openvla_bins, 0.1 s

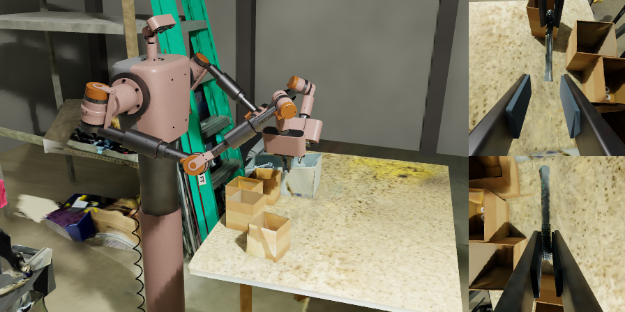R 186 41 1762, 14 78 61, 92 13 -37, 9. L 225 11 1841, -24 92 -30, -93 -13 35, 28. Camera 862, 0 -94 -34

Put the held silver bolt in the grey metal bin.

127 128 128 128 128 128 0 125 134 127 129 128 129 90
